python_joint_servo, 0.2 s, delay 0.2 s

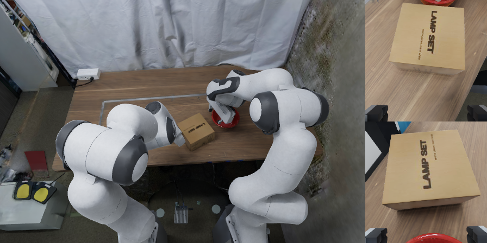R joints -22 21 26 -127 17 135 -77, 511 -172 125, -18 34 -92, 92 39 -4, 78. L joints -33 -2 5 -155 -34 165 107, 397 61 158, 14 -24 -96, -84 -54 1, 78. Camera -179 36 1125, 55 -2 -83, -7 -100 -2
right.servo_j([-0.380, 0.368, 0.448, -2.211, 0.292, 2.348, -1.350])
right.gripper.move(0.078)
left.servo_j([-0.573, -0.028, 0.094, -2.710, -0.602, 2.877, 1.866])
left.gripper.move(0.078)

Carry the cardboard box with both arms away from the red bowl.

right.servo_j([-0.398, 0.422, 0.477, -2.170, 0.330, 2.318, -1.431])
left.servo_j([-0.587, 0.116, 0.061, -2.616, -0.784, 2.912, 2.087])
